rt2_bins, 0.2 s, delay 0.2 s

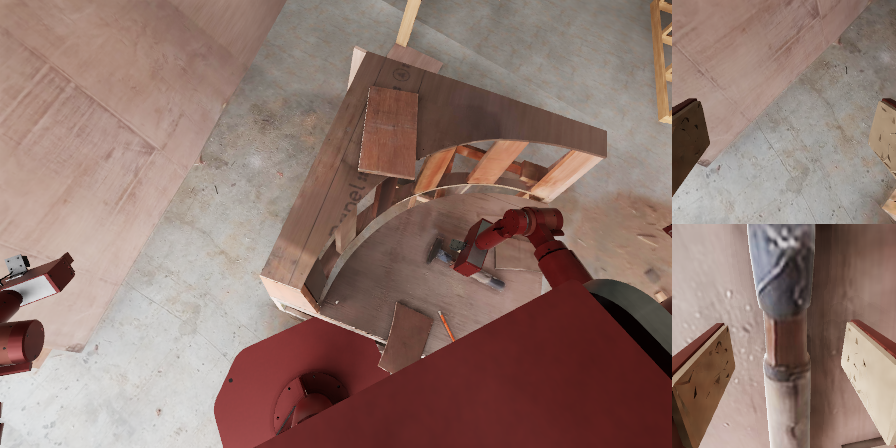R 235 -555 -189, 0 -1 -100, 60 -80 1, 50. L 566 398 -29, 67 0 -74, 1 -100 1, 74. Base. Head -25 68. Camera 170 -36 693, 32 -24 -92, -41 -91 9

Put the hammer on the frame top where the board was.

0 128 128 121 128 128 128 81 128 128 128 128 128 128 0 128 128 128 128 128
